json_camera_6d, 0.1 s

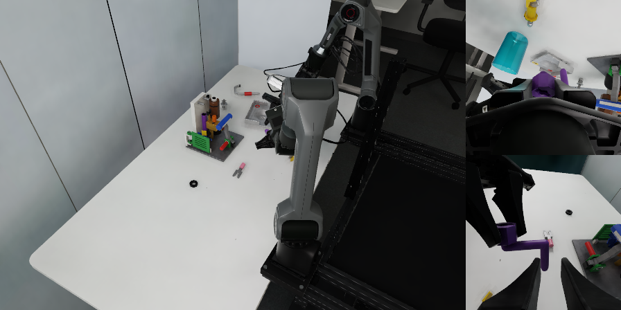R 128 -105 1165, -60 79 -12, -78 -54 32, 23. L 147 -70 1109, 3 -19 98, -93 35 9, 27. Camera 851, 0 -73 -69
{"right": {"position": [0.128, -0.105, 1.165], "rotation": [-0.190, -0.286, -0.939, -0.780, -0.537, 0.321], "gripper": 0.023}, "left": {"position": [0.147, -0.070, 1.109], "rotation": [0.363, 0.916, 0.167, -0.931, 0.353, 0.092], "gripper": 0.027}}

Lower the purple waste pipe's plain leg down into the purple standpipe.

{"right": {"position": [0.138, -0.131, 1.178], "rotation": [-0.207, -0.279, -0.938, -0.764, -0.552, 0.333], "gripper": 0.023}, "left": {"position": [0.137, -0.094, 1.121], "rotation": [0.371, 0.918, 0.141, -0.929, 0.367, 0.058], "gripper": 0.000}}
